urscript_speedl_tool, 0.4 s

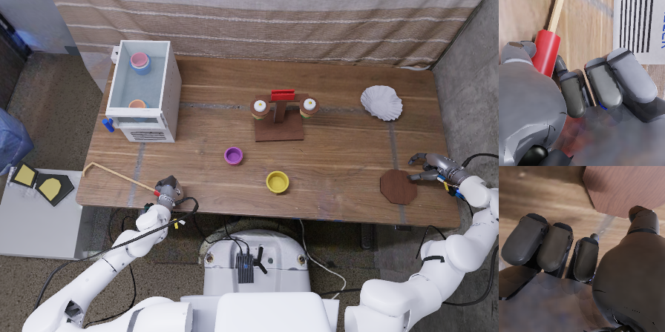R 635 1167 454, -42 91 -1, -39 -19 -90, 54, tips -54 -133 234, -55 -198 235, -22 -142 136, 2 -144 130, 17 -149 127. L -320 1200 369, -73 63 27, 38 5 93, 25, tips -71 153 214, -71 188 216, -40 149 120, -16 154 117, 1 158 112. Camera 1221, 1 93 38, 100 -1 0

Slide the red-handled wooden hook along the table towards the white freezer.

speedl(in_tool([0.000, 0.000, 0.000, 0.00, 0.00, 0.00]), a=5) # right
rq_move(112) # right
set_thumb([0.000, 0.000, 0.000]) # right
set_index([0.000, 0.000, 0.000]) # right
set_middle([0.000, 0.000, 0.000]) # right
set_ring([0.000, 0.000, 0.000]) # right
set_little([0.000, 0.000, 0.000]) # right
speedl(in_tool([0.048, -0.013, 0.064, -0.40, 0.03, 0.31]), a=5) # left
rq_move(224) # left
set_thumb([0.000, 0.000, 0.000]) # left
set_index([0.000, 0.000, 0.000]) # left
set_middle([0.000, 0.000, 0.000]) # left
set_ring([0.000, 0.000, 0.000]) # left
set_little([0.000, 0.000, 0.000]) # left
